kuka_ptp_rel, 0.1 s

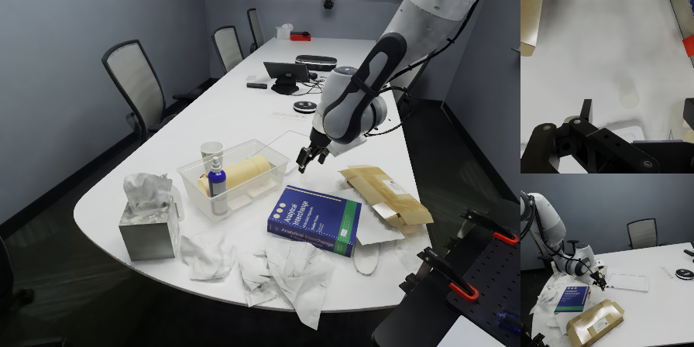R joints -10 50 2 -109 -11 172 2, 646 -62 81, 20 -1 -98, 1 100 -1, 88. Camera 133 578 614, 63 -52 -57, -62 -78 2

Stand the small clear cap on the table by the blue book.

PTP_REL {A1 0.07, A2 -0.13, A3 -0.06, A4 -0.14, A5 0.00, A6 0.02, A7 0.04}
